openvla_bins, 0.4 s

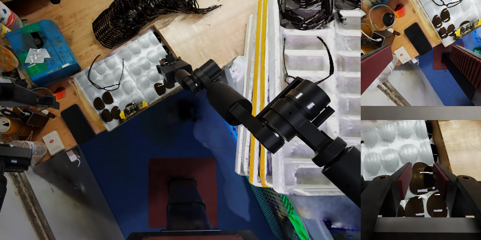R -60 -244 1096, -26 -40 88, 92 -38 11, 35. L -435 -44 840, 2 11 99, 100 0 -2, 86. Camera 1141, 1 -11 -99

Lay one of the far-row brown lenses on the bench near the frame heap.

142 119 128 128 129 135 98 128 128 128 128 128 128 255
